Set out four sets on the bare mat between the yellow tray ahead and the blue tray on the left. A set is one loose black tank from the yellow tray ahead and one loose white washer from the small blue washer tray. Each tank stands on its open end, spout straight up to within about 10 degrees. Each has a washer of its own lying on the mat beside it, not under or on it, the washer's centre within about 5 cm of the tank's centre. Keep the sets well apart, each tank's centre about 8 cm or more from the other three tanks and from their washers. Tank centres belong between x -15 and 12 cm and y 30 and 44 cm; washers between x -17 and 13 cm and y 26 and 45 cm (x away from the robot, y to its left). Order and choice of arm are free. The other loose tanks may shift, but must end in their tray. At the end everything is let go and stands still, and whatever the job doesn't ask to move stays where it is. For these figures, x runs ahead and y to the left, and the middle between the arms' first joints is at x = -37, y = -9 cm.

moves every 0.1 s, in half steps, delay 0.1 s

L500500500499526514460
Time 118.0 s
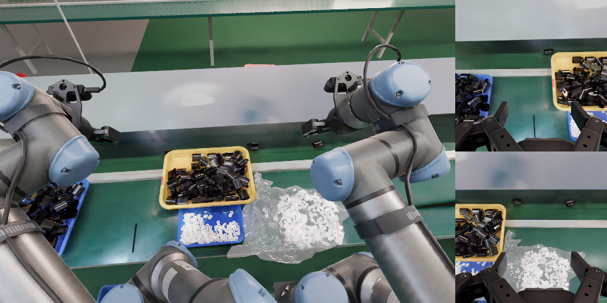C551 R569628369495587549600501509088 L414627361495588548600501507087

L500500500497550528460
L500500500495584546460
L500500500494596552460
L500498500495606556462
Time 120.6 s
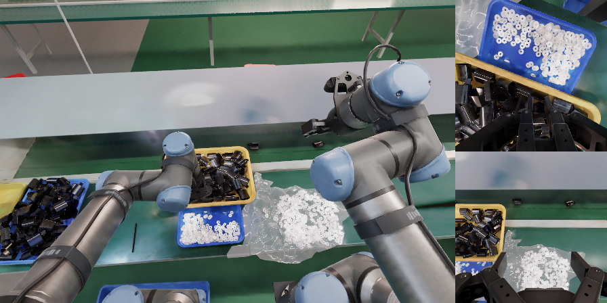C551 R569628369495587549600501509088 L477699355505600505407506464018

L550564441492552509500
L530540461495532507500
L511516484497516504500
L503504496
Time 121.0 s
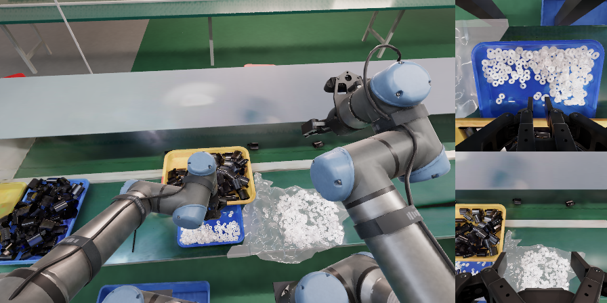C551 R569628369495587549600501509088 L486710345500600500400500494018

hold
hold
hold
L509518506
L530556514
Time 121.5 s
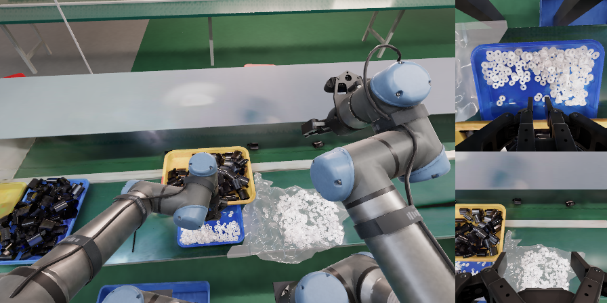C551 R569628369495587549600501509088 L486710345500600500400500495018

L548594516
L545590509
L524550503
L508514500
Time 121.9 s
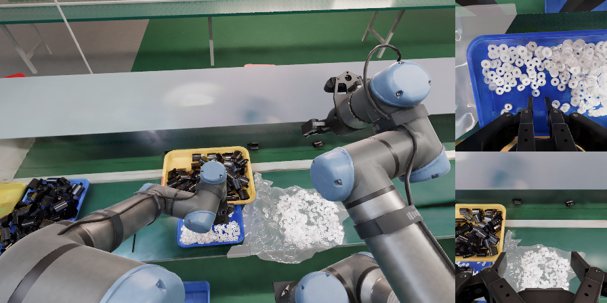C551 R569628369495587549600501509088 L492723348500600500400500495018

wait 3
L500502500
L500506500
L500506500
L500506500
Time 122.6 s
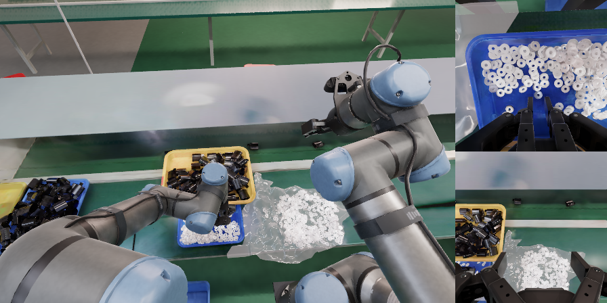C551 R569628369495587549600501509088 L493725348500600500400500495018

L500506500
L500506500
L500506500
L500506500
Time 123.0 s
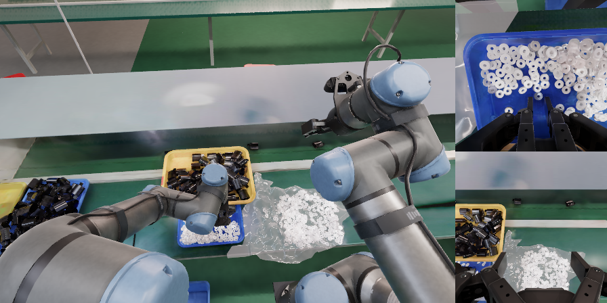C551 R569628369495587549600501509088 L493726348500600500400500495018

L500506500
L500506500
L500504500
L500506500
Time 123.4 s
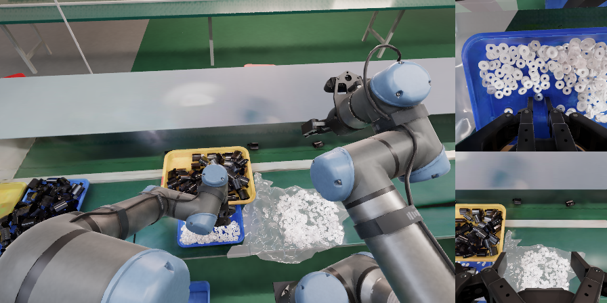C551 R569628369495587549600501509088 L493726348500600500400500495018

L500506500
L500506500
L500504498
L500504498
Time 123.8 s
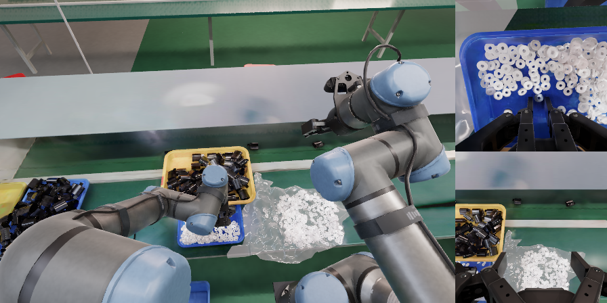C551 R569628369495587549600501509088 L493727348500600500400500495018

L500506500
L500506500
hold
hold
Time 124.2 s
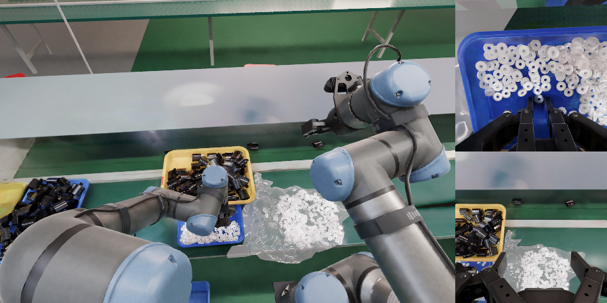C551 R569628369495587549600501509088 L493728348500600500400500495018

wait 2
L500500500500498500492
L500500500500498500492
L500500500500498500493
hold
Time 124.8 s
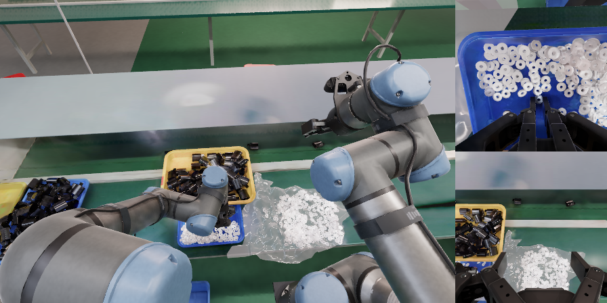C551 R569628369495587549600501509088 L493728348500600500400500494012

L499498504
L499496506
L498490508
L499484506
L501474506
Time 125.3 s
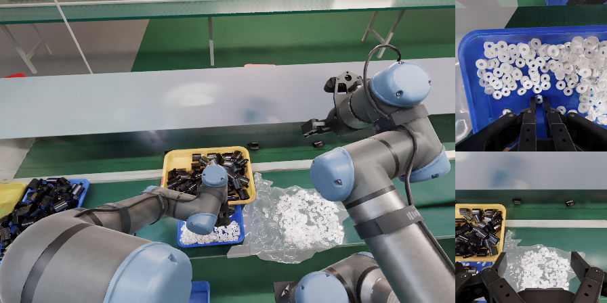C551 R569628369495587549600501509088 L493727348500600500400500494012

L501468504
L487438502500494498500
L472414497500486498500
L440400492501476496500
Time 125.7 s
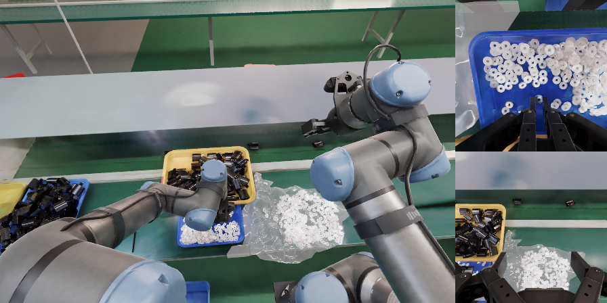C551 R569628369495587549600501509088 L492720348500600500400500492012

L419406488501470496500
L401410487501468494500
L401412487501468494500
L436444492501480496500
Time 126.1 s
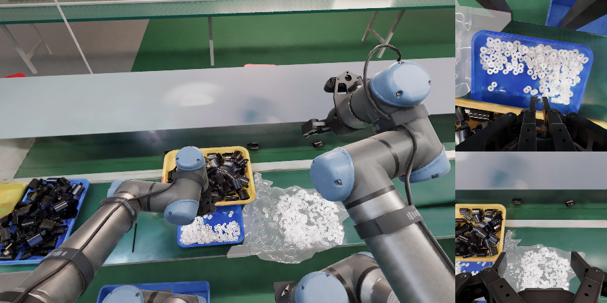C551 R569628369495587549600501509088 L477703346503600500403503474012

L472474499502490498500
hold
hold
hold
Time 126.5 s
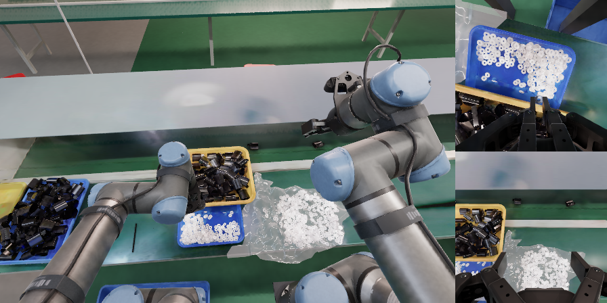C551 R569628369495587549600501509088 L472698346504600501405505468012

hold
L494502501
L473510505500494502500
L441522511500484502500
L408534513500474502500
L384544508500468502500
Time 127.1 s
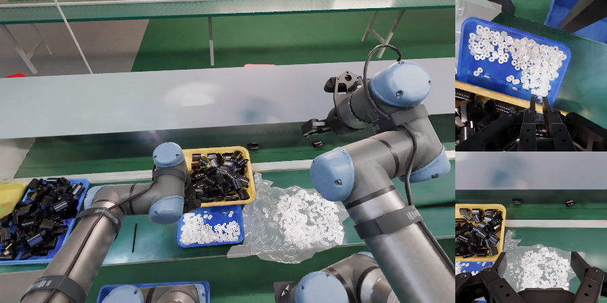C551 R569628369495587549600501509088 L465701347504600501408504462012

L365550500500464502500
L356554488498460502500
L350558473498456502500
L354558457498454502500
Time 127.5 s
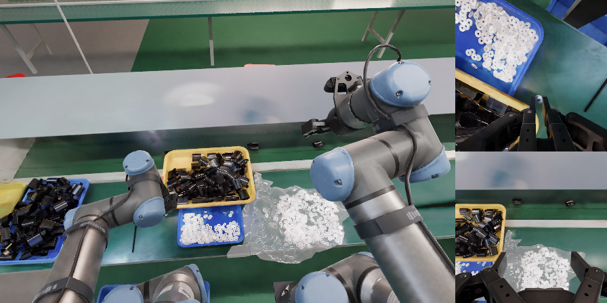C551 R569628369495587549600501509088 L441710347502600502419503442012

L362558444499454504500
L376552435498456502500
L395548431498460502500
L413542434498464502500
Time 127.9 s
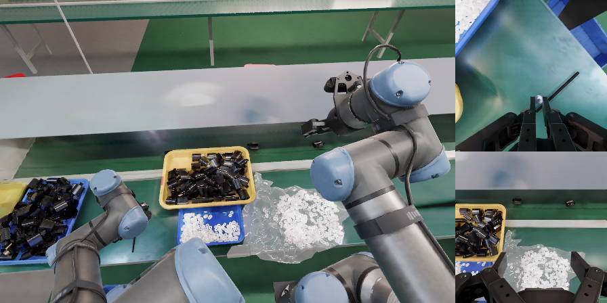C551 R569628369495587549600501509088 L417720337501600501438501421012

L434536440500470502500
L454528454500478502500
L474516468498486500500
L490506488
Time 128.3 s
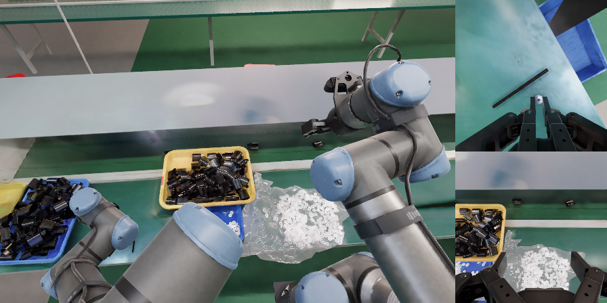C551 R569628369495587549600501509088 L406726327500600500453500412012

L497502495
hold
hold
hold
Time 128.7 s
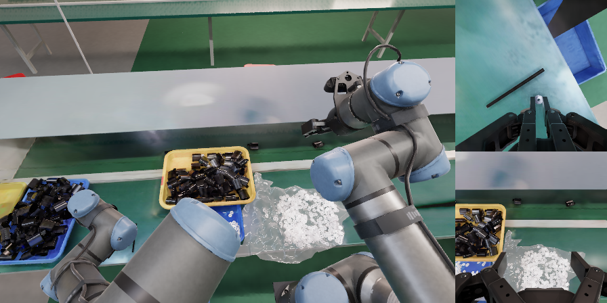C551 R569628369495587549600501509088 L405726326500600500455500411012

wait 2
L500502500
L500504500
L500506500
L500508500
L502508500
L502508498
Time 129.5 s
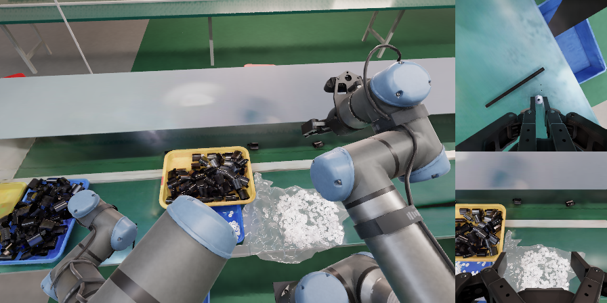C551 R569628369495587549600501509088 L405727326500600500455500411012

L502506498
L500504498
hold
hold
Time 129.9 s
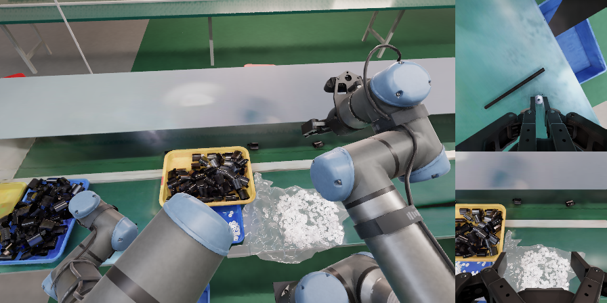C551 R569628369495587549600501509088 L405728326500600500455500411012

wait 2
L502502500500500500507
L502502500500500500507
L500490500500500500507
L500480500
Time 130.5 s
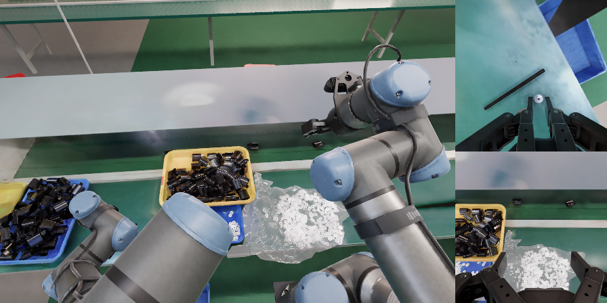C551 R569628369495587549600501509088 L405728326500600499455500411019

L513444505500508502500
L526420511499516504500
L557402523496528507500
L576408529494532509500
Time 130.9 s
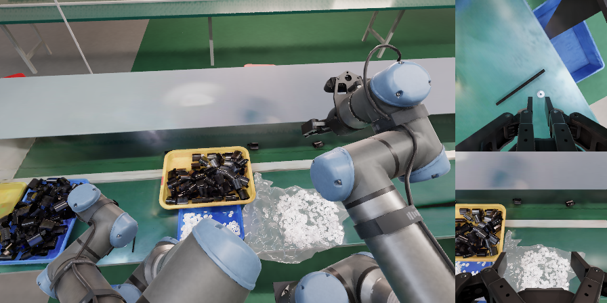C551 R569628369495587549600501509088 L408718327499600499449498414019

L593412535494536511500
L593412537494536511500
L595412537494538511500
L595410537492538511500
